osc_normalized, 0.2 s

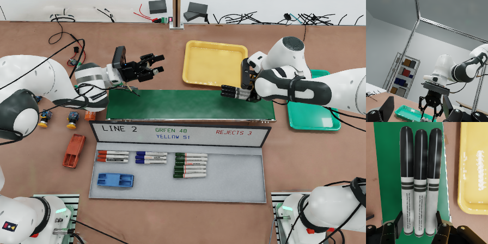R 485 -323 138, -1 13 -99, 100 -9 -3, 51. L 555 53 278, 10 -95 29, -94 0 35, 76. Camera 7 3 1092, 34 -3 -94, -1 -100 3

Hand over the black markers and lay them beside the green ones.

[0.031, 0.121, 0.059, 0.146, 0.083, -0.339, 0.75, 0.000, 0.000, 0.000, 0.000, 0.000, 0.000, -0.71]
